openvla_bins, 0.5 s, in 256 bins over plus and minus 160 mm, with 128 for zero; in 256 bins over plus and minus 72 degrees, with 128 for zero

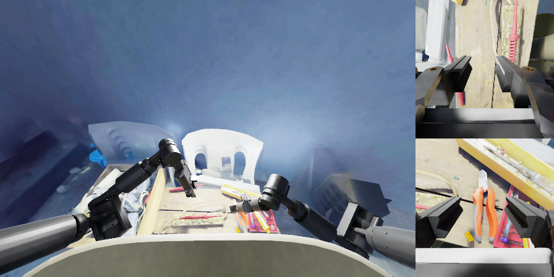R 177 374 717, -7 50 87, 98 -14 15, 63. L -76 282 711, 24 75 62, 2 63 -77, 36. Base. Camera 818, 0 -78 -63

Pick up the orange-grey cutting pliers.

124 135 126 128 128 129 210 127 118 131 128 130 126 125 128 128 128
